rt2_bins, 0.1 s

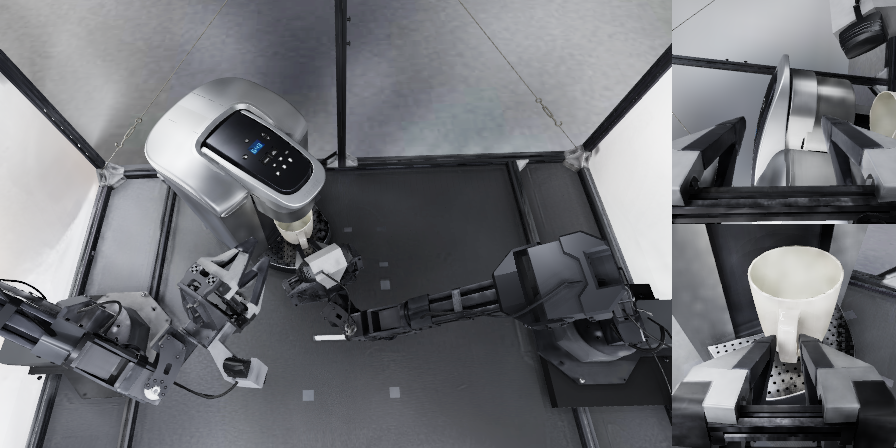R 165 84 116, 84 45 -31, 48 -88 1, 16. L 73 138 298, 82 -57 -1, -9 -11 -99, 59. Camera -143 18 841, 44 0 -90, -3 -100 -2

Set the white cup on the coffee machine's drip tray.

0 128 128 126 128 128 128 255 128 128 128 128 128 128 1
